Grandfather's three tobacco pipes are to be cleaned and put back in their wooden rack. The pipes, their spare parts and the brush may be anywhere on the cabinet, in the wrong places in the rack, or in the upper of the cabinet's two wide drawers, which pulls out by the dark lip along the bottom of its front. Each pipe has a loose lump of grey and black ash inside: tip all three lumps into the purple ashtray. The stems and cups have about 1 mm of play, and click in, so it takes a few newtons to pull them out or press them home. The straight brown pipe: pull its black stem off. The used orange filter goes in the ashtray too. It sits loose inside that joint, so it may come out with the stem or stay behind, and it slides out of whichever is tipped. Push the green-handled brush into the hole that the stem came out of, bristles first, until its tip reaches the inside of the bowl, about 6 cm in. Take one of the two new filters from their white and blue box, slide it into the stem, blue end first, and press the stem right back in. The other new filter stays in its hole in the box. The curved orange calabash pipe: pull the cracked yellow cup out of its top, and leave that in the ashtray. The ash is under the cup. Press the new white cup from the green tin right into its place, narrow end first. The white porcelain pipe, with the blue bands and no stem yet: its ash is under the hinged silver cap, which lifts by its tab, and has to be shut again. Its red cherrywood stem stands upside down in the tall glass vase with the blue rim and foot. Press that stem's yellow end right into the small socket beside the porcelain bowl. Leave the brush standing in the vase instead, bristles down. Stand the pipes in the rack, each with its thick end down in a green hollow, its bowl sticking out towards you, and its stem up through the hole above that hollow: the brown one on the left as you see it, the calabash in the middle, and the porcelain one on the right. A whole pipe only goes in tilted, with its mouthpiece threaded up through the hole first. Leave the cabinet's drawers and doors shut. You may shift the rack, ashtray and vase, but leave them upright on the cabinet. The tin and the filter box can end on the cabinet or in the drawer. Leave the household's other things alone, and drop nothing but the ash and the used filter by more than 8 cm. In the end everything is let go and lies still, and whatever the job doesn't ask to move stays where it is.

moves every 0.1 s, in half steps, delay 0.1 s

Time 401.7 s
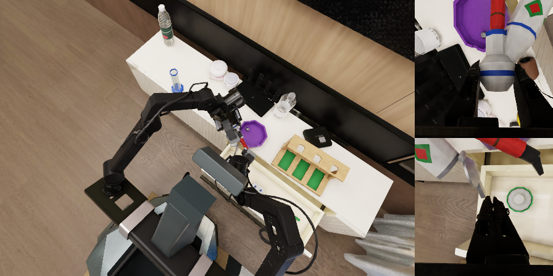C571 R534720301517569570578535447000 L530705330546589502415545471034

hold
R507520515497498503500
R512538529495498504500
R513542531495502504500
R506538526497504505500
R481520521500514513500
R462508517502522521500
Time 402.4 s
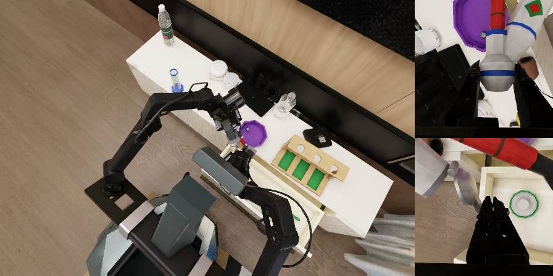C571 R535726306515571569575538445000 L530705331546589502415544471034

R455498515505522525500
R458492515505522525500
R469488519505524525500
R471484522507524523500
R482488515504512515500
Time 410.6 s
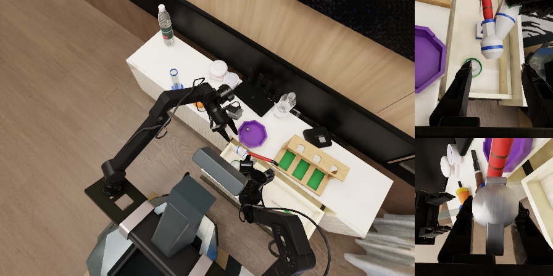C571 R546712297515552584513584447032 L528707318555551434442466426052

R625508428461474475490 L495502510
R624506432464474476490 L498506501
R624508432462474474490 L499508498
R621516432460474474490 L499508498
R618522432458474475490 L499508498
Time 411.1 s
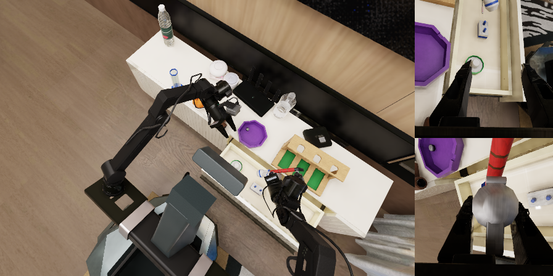C571 R572718279506577564548554431032 L527706321556551434443467425052

R615526432457474476490 L499508498
R614530430455474478490 L499504498
R613532429455472478490
R613534429455472478490
R586530443466482484490
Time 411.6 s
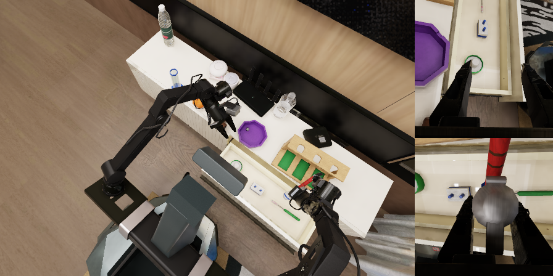C571 R598723263511593534577514437032 L527706321555551434443466425052

R560524460475490489490
R526514478486494496490
R508506494
hold
hold
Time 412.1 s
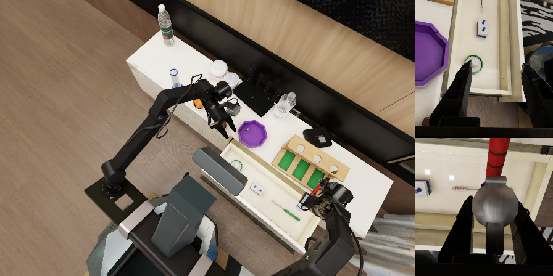C571 R608727256515596522581500442032 L527706321555551434443466426052

hold
R504498515
R507496530503500500490
R518494543509500498490
R519498544512498495490
R519496539516500491490
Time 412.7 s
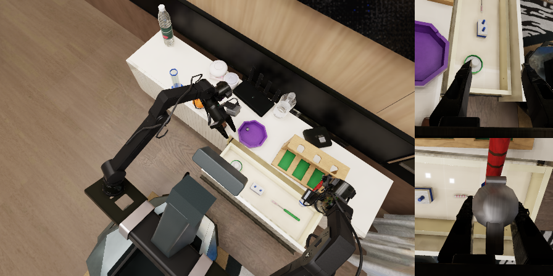C571 R611726261517596524581500442032 L527706321555551434443466426052

R518492537521500488490
R517486533521500485490
R515482530521500485490
R515478530524498485490
R517476530526498484490
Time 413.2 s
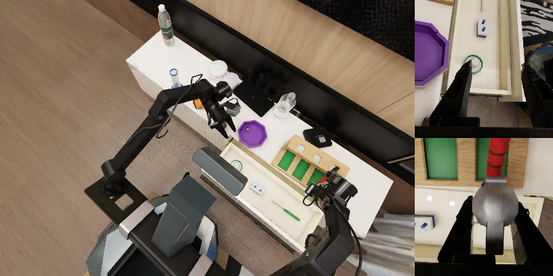C571 R617724269528588539581500442032 L527706321555551434443466426052

R519486523527500480490
R520494520529502478490
R513506515529502481490
R513510512529500481490
R509514511529500481490
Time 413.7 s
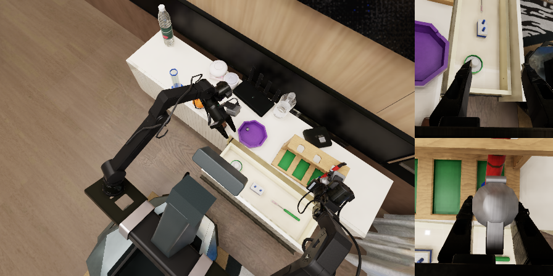C571 R622721276542569559582500442032 L527706321555551434443466426052

R508516509529500481490
R504520507526500481490
R502522506524500482490
R500522503517500489490
R496526501510500494490
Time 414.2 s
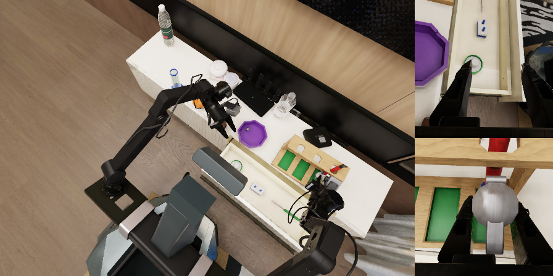C571 R624722279552545573581499442032 L527706321555551434443466426052

R496522501510500494490
R497520503513500494490
R496518501509500495490
R496514498
R497506500
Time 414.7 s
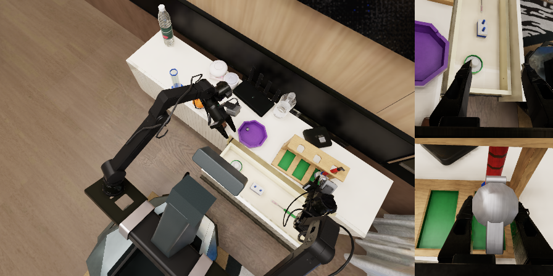C571 R625726279555536576581499442032 L527706321555551434443466426052

R498498501501500502515
R497498503501500502515
R496500501500498500513
hold
hold
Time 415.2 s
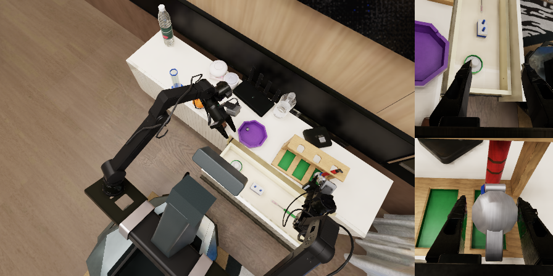C571 R625726279555535576581500442046 L527706321555551434443466426052

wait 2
R483488477 L504510520503488510500
R470476455 L507520539508474522500
R458466438 L511530553515460530494
R457460434 L509536560517452535494
R472474458 L505538559518448534500
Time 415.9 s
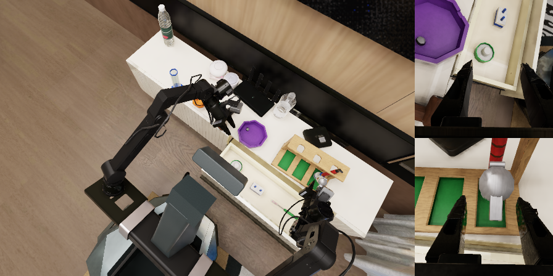C571 R618723271554536576582500442046 L528712329557565450467463413049

R490486482 L502540558517446533500
R500494497 L496542551516446531500
L492542549516444528500
L486542546518444524500
L482542544519444523500
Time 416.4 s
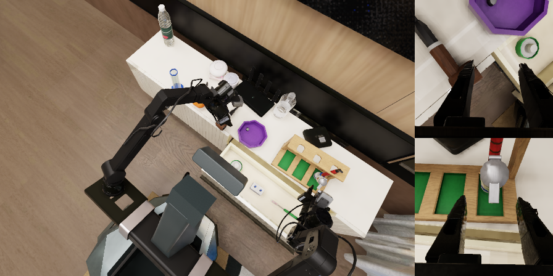C571 R615720267554535576582500442046 L527723344550586491526476406047

L475546542519442523500
L471550540521442522500
L475540526517458514500
L480532514511474509500
L490516506504486505500
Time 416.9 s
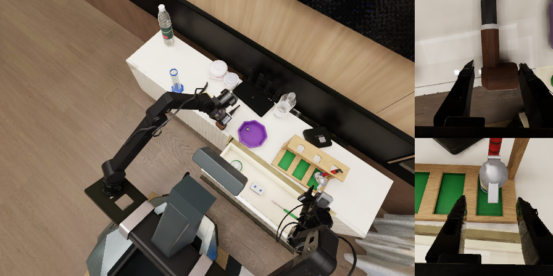C571 R616720267554535576582500442046 L521733354530592526568498426047

L497506503
hold
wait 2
L506510508
L512522514502500499500
L516540516500500497500
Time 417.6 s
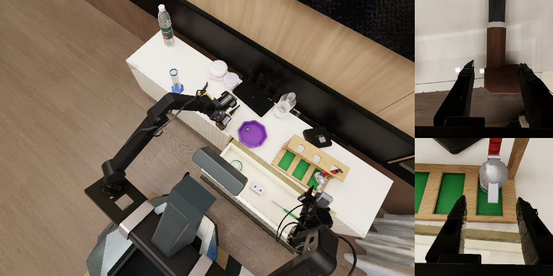C571 R616720267554535576582500442046 L521735355528592528571500429047

L517554517
L512546514
L511532509502500499500
L505512506502500499460
L504500505500500497460
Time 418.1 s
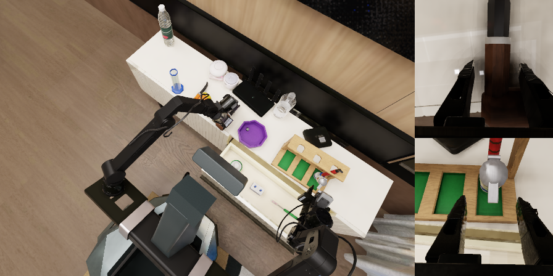C571 R616720267554535576582500442046 L524745358529591529571500429040

L501498504502500499468
L501498504502500499477
L500498503500500500477
L501498502500500500477
hold
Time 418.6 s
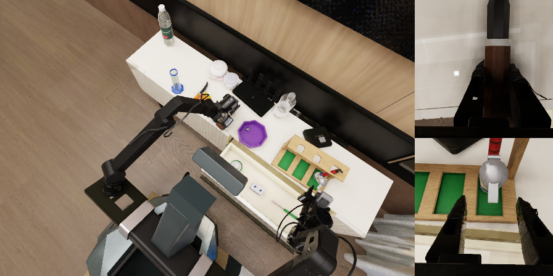C571 R616720267554535576582500442046 L524745358530591529571500429024

R478490514505498503500 L500470500
R455478527508494506500 L500442497
R422462545513488512495 L506420498500502494490
R405450554517486514495 L513414494502504490490
R393446559521484516500 L518432469504514481490
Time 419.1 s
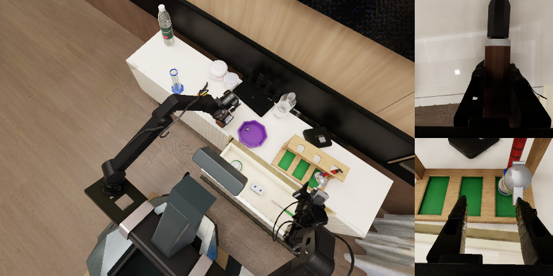C571 R607716272550534580583507445043 L524735358530591529570499429024

R390450559521484519500 L523450444505524469490
R390456562520484520500 L527458417506534461490
R389456564521482522500 L526460407507538455490
R388464566521482524500 L527458402507540452490
R388470566520484527500 L525458403508538454490
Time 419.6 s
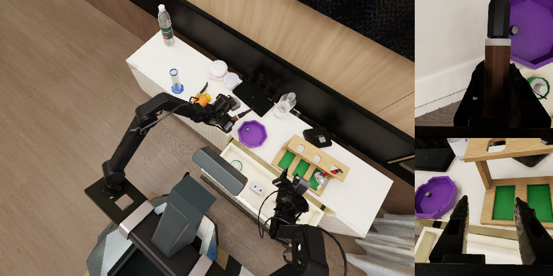C571 R583706286535527589585530457042 L532722343564574522547485413024

R386474567517484530500 L528460403508538454490
R384478567516482528500 L530462402507540452490
R384472564517482530500 L529460405507540452490
R384470558516480531500 L528460406507538452490
R408474543512484524500 L522470427506528464490
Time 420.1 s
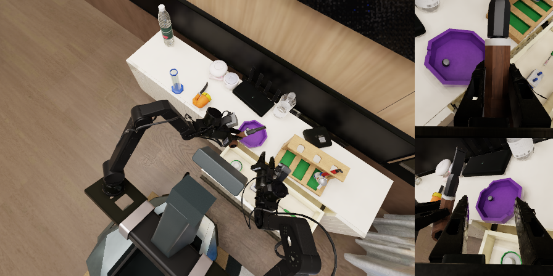C571 R558699300519519596578556473042 L540710320593538498506480402024

R434480530509488516500 L516484447503520476490
R465492514504494507500 L508494475501510489490
R484500506 L504496492
R494502502 L500494497
R494502502 L500494497
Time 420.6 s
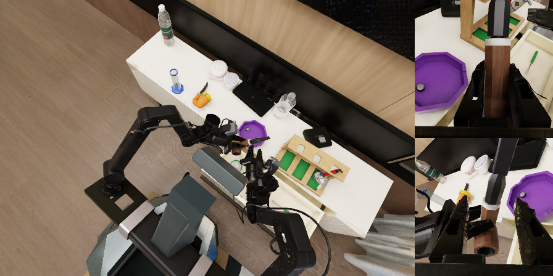C571 R548695305511516598574565481042 L542708312596525488492482402024

R494502502 L502494496
R496502501 L503494497
L502496499
hold
hold
hold
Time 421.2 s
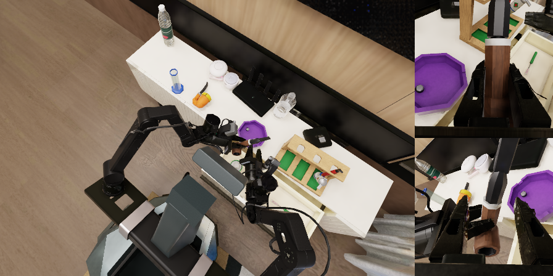C571 R547695305511516598574565481042 L543707311596524487491483402024

hold
R501508510498504510500
R504514520497506518500
R505520537497506515500
R509522548498506513500
R506518542498502507500
R506514529
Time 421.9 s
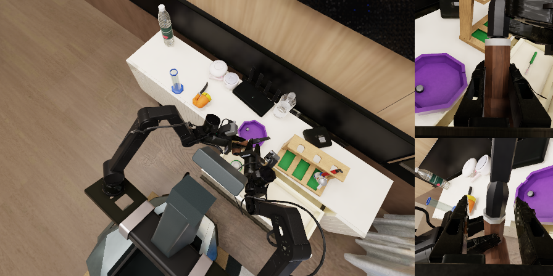C571 R548698313513518597565573478042 L543707311596524487491483402024

R504508515499500498460
R504504505500500500460
R503504500500500500473
R503502500500500500481
R503502500500500500481
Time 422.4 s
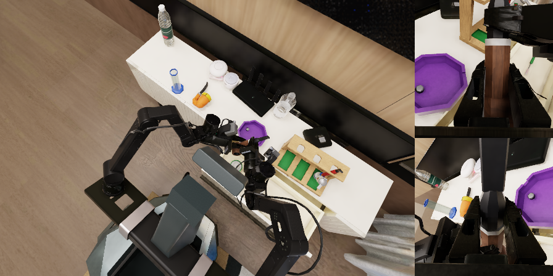C571 R548699315513519597564573477020 L543707311596524487491483402024

R503502500500500500481
hold
hold
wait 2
R503496500499500493490
R504490499498500486490
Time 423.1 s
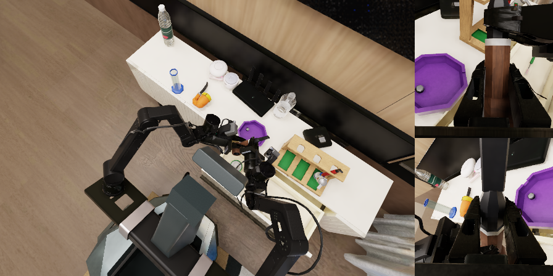C571 R548699315512519597565573478020 L543707311596524487491483402024

R511484501499500490490
R518480500
R528470502
R537462503
R540460501504506499490
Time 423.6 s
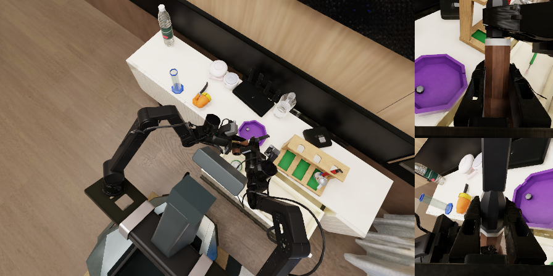C571 R549698316509521597569569478020 L543707311596523487491483402024

R541460499506508498490 L499504498
R537464500506510498490 L499506498
R523478499504506499490
R504488499
R502494499
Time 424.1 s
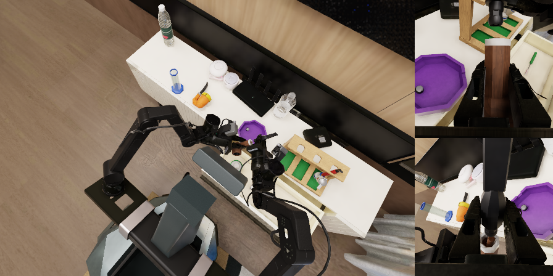C571 R554694316513519597569569477020 L543707311596524487491483402024

R500492500
R499494498
R499494498
R499494498
R500496500
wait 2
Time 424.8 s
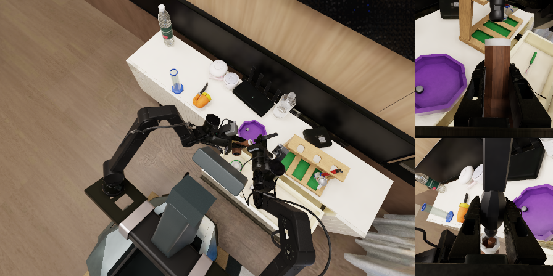C571 R555693316513519597569569477020 L543707311596524487491483402024

hold
R506494500 L508510528503492500490
R511486501 L516520557507484499490
R510472497504500499490 L526534590510474499490
R506460492510500499490 L532544606513470500490
R499440480514500498490 L534546612513468500490
R492426472520500499490 L536546614513468500490
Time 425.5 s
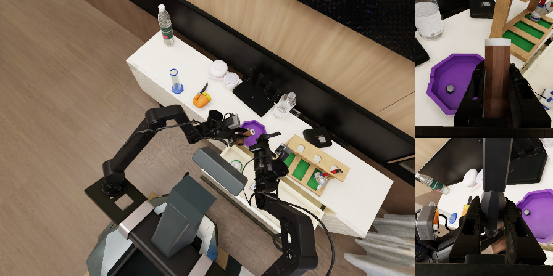C571 R556688315513516598569570480020 L548714328597525505507489401024

R487412466523500499490 L536544611513470497490
R487406463523500499490 L536544611513470497490
R490424472518500500490 L525536586510476499490
R493442480516500500490 L519522560507484499490
R495472488507500499490 L510506531504492499490
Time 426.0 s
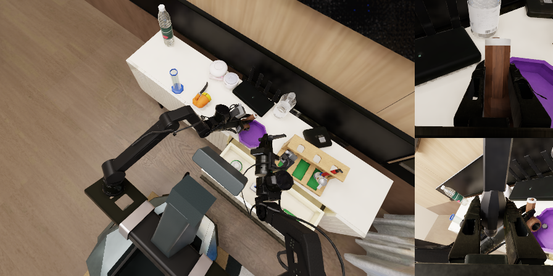C571 R554670309512500599569572492020 L555726351593524529530498405024

R498492494 L506492513
L501494504
L500496506
L498496504
L500496503
L500496503
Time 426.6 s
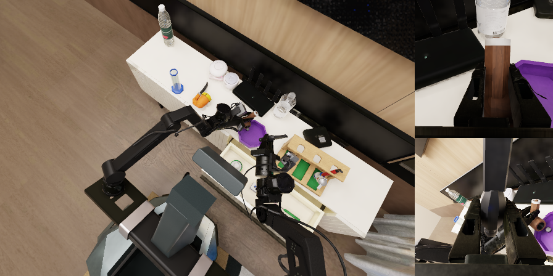C571 R553668308512498599569572493020 L556726354592523531532499405024

hold
hold
hold
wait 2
L503494495515500506490
L505486488531500508490
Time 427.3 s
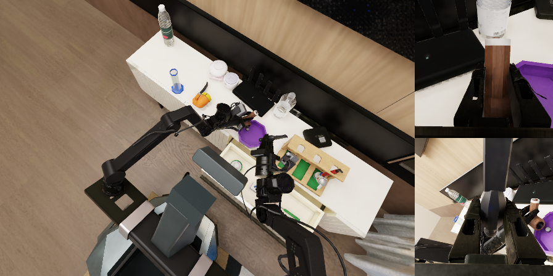C571 R553668307512498599569572493020 L556726354592523532532502405024

L507484481535502510490
L506486479535502510490
L506492482533500511490
L504492483533500511490
L506494479533502511490
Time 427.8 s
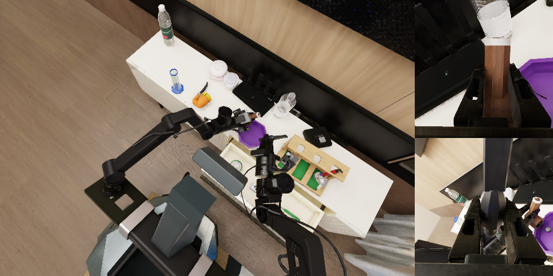C571 R553668307512498599569572493020 L557722352590520539530536412024

L504498481533500511490
L506500479533500511490
L506502479533502511490
L504506483519502507490
L504506486519500507490
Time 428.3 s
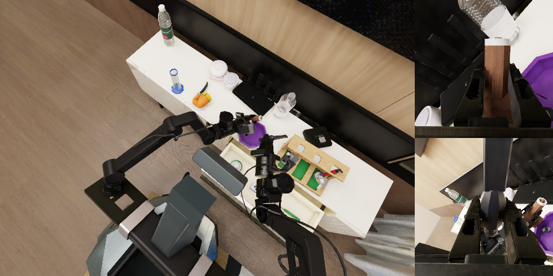C571 R553668307512498599569572493020 L558720348588517545525564427024

L504504486527500511490
L506502485518502506490
L504502483519502504490
L504500486529500510490
L504504486516500507490
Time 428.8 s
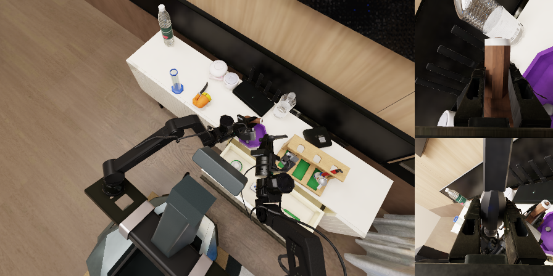C571 R553668307512498599569572493020 L559720346587513548520580443024

L504506489
L500504497
L499504498
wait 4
L486510509505504506490
L473520518510508515490
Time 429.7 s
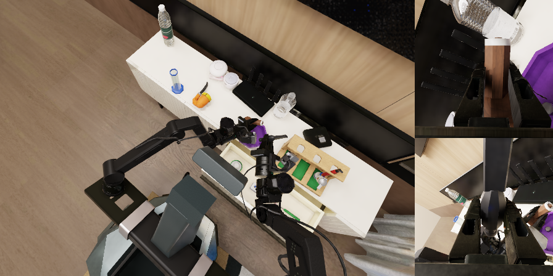C571 R553668307512498599569572493020 L559721345587513548517583447024

L449516527512508521490
L434506530513508525490
L429520521514510532490
L429542512514510538490
L443558504514508541490
